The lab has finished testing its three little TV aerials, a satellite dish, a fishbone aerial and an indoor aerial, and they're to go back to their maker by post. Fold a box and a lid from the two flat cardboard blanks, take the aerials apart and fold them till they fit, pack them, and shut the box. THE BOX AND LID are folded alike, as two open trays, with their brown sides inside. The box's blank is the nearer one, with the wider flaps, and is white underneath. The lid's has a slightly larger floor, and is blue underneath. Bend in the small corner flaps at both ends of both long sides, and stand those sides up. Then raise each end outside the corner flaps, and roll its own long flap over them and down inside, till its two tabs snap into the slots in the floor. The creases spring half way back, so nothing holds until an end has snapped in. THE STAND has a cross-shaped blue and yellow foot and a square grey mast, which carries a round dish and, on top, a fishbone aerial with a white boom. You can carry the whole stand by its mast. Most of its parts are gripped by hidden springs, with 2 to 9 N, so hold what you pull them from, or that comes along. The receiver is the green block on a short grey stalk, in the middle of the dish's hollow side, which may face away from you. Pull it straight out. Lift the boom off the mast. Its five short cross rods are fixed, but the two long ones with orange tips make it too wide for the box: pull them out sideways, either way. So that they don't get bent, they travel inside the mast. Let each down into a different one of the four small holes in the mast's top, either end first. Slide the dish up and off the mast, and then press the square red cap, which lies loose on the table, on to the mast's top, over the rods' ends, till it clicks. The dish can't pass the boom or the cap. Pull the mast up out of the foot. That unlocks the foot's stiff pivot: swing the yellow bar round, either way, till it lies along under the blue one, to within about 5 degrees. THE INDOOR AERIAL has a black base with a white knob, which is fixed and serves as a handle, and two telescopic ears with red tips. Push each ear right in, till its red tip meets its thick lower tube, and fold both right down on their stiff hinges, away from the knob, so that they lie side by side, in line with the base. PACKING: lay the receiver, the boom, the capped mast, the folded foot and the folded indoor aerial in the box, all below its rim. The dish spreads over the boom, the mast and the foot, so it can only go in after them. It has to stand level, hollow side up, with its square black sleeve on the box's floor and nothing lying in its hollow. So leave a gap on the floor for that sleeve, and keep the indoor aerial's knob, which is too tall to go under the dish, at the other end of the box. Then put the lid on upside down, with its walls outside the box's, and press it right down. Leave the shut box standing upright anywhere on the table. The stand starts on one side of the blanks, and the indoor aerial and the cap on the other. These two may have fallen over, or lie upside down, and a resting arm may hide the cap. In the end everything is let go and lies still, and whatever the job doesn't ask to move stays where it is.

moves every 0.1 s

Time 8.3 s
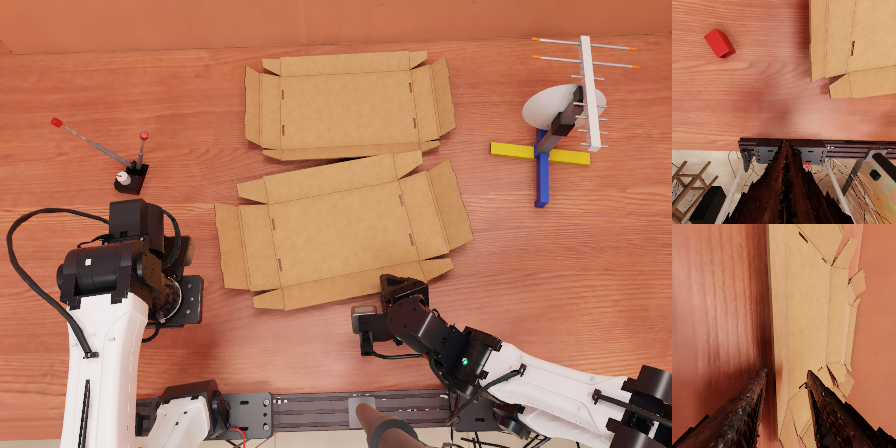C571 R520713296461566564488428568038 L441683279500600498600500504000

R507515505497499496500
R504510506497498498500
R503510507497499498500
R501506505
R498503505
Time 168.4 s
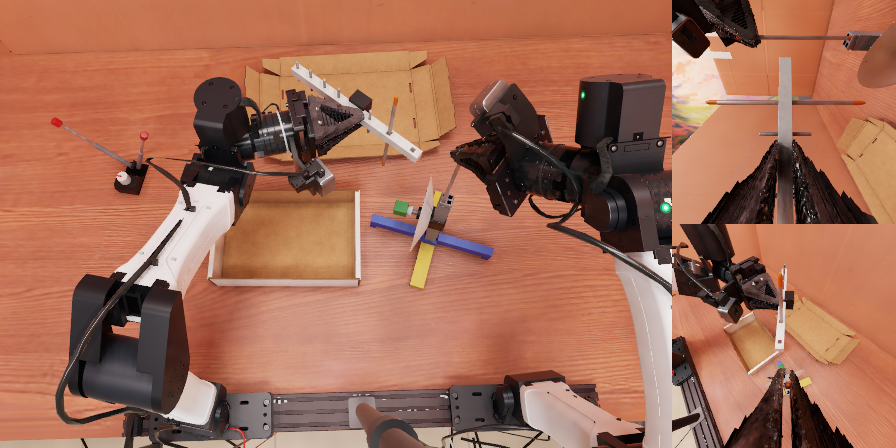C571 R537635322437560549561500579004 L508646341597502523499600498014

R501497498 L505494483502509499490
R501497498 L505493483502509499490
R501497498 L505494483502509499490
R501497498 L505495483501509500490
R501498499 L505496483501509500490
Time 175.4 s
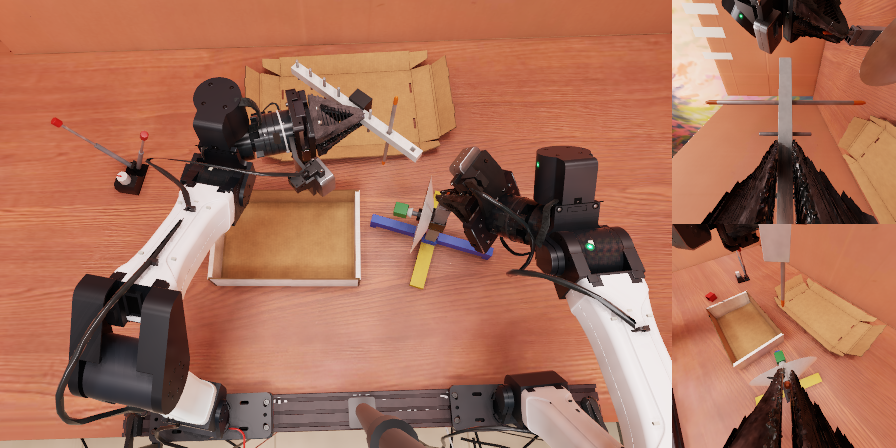C571 R538666320436559549560499580004 L508645341597501523499600499014

L506496483500509500490
L506495483501509500490
L505494483502509499490
L505494483502509499490
R500500500500500500520 L505494483502509499490
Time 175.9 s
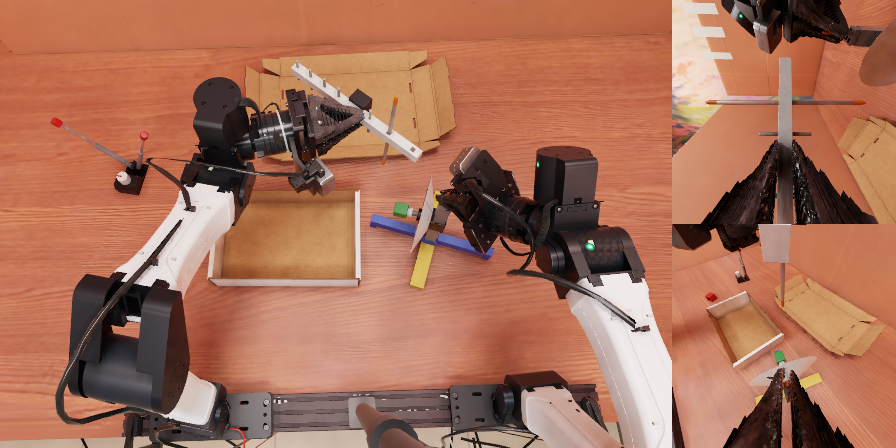C571 R538666319436559549560500580009 L508645341597501523499600499014

R500500500500500500520 L505496483501509500490
R500500500501500499511 L505496483500509500490
L505496483501509500490
L505495483501509500490
R502498501 L505495483501509500490
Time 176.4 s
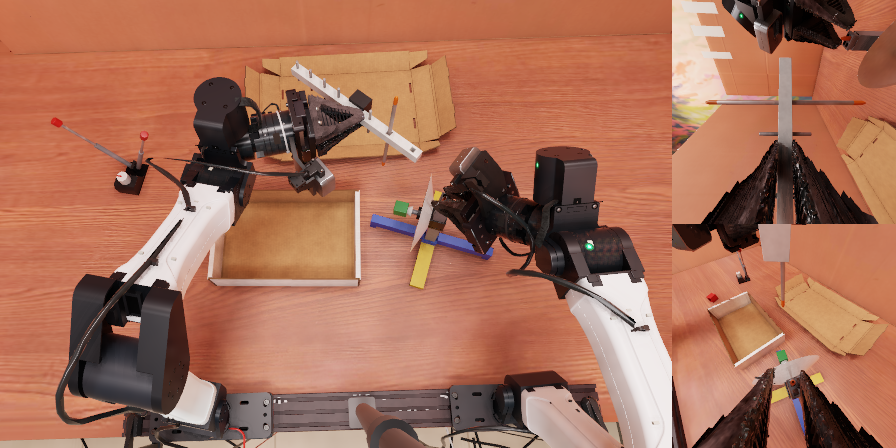C571 R538667319435559548560501580024 L508646341597502523499600498014

R512480495 L506494483501509499490
R521461490 L506493483502509499490
R516435496507500500500 L505494483502509499490
R505419503514499501500 L505495483501509500490
R487423509514499503500 L505495483501509500490
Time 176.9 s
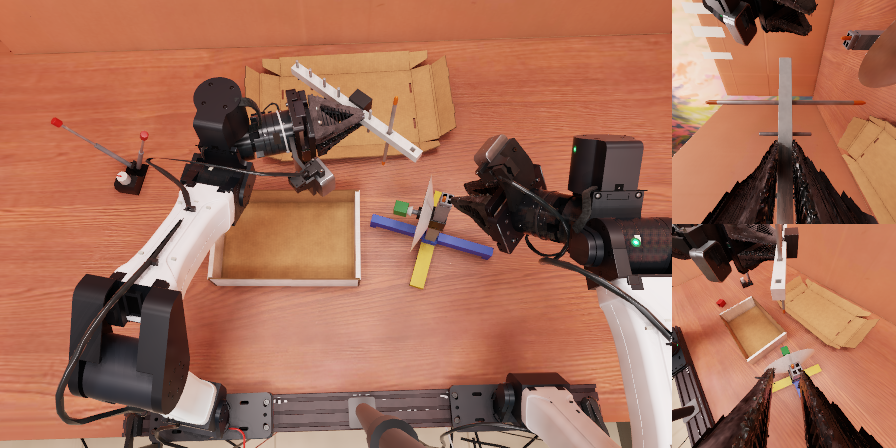C571 R542652316436560548562504578024 L508646341597502523499600498014

R476432513511501504500 L505495483501509500490
R467439516507503505505 L505494483502509499490
R466442519505506505505 L505494483502509499490
R466447527504508504500 L506495483501509499490
R465452533504508503500 L506496483500509500490
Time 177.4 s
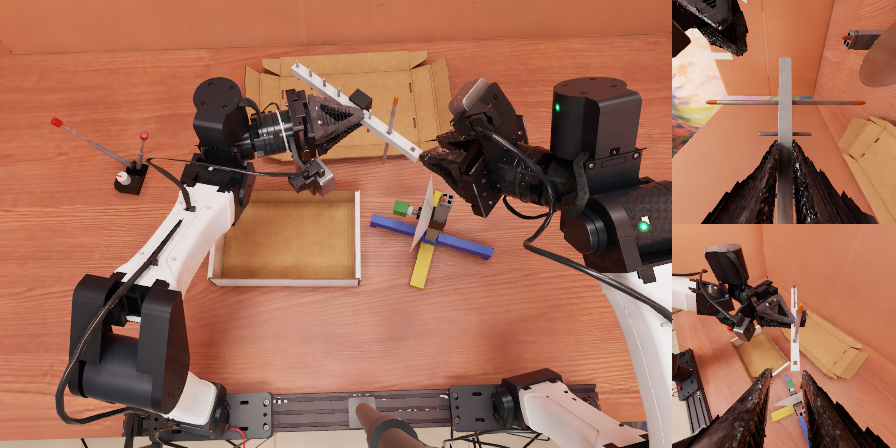C571 R527630322432553551561503579028 L508645341597501523499600499014

R479468527503508501500 L505496483500509500490
R493480517503507500500 L505496483501509500490
R502485508504506500500 L505495483502509500490
R502484504505503500500 L505495483501509500490
R501486503505502499500 L505495483501509499490
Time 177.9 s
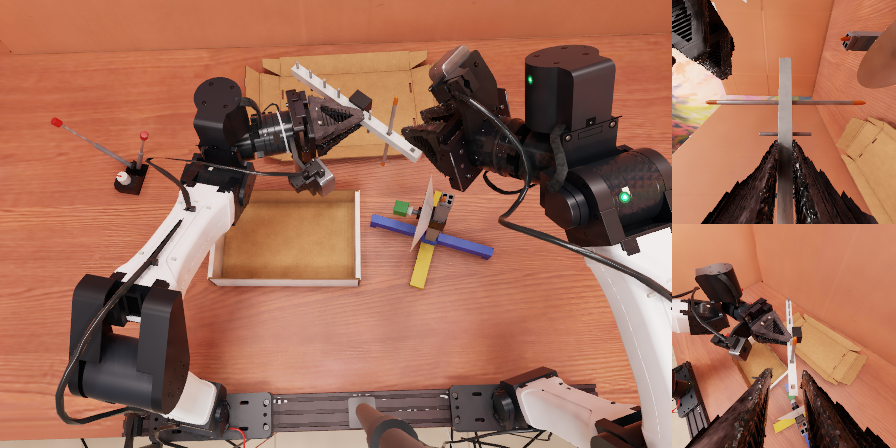C571 R523627327434553553565505576028 L508646341597502523499600498014

R501486502506502499500 L505494483502509499490
R500486502505501499500 L506494483502509499490
R500487502505501499500 L506496483500509500490
R500487502505501500500 L505496483500509500490
R500488502505501499500 L505496483501509500490
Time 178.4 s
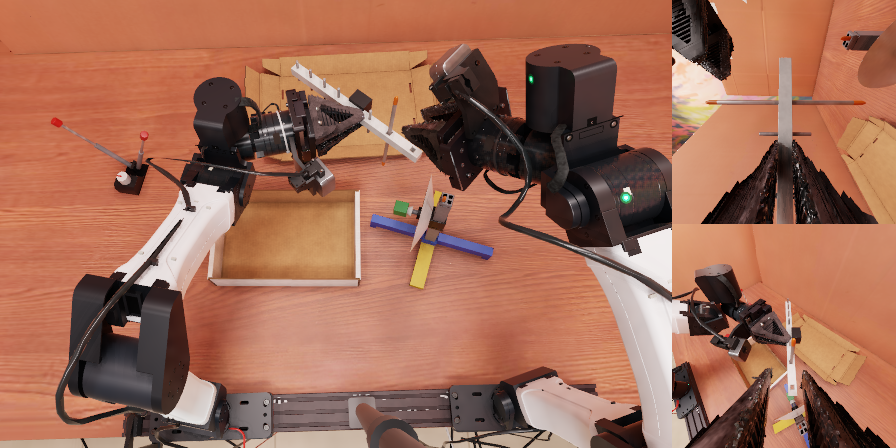C571 R523627327434553553565504576028 L508646341597502523499600498014

R500488502505501499500 L505494483502509499490
R500488502505501499500 L505494483501509499490
R500488502505501499500 L505495483501509500490
R500488502505501499500 L505496483500509500490
R501489502504501500500 L505495483501509500490
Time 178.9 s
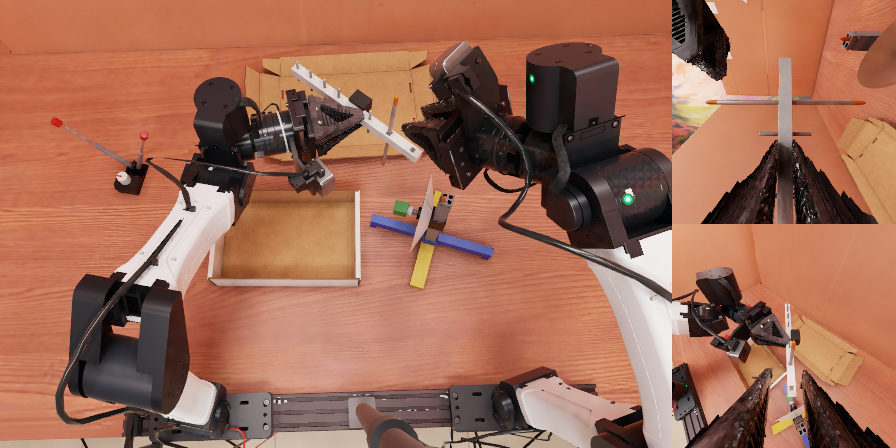C571 R523625327435552555566503575028 L508646341597502523499600498014

R501493501503500500500 L505494483502509499490
R500496501 L506494483502509499490
R500497501 L506495483501509500490
R500496501 L505496483500509500490
R500497501 L505495483501509500490
